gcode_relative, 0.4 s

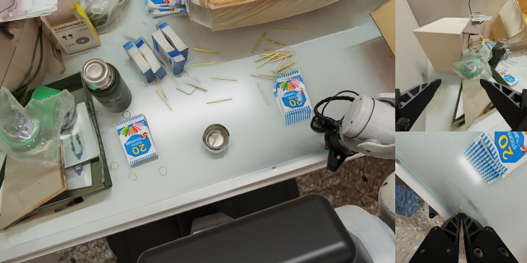R 126 -327 13, 0 0 -100, 73 -68 0, 3. L 250 416 229, 75 -29 -59, -37 -93 0, 82. Camera 110 13 890, 17 -6 -98, -32 -95 0

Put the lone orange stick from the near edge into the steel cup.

T1 G91 G1 X11.4 Y29.8 Z31.5 A7.5 B-2.1 C8.5 S0.2
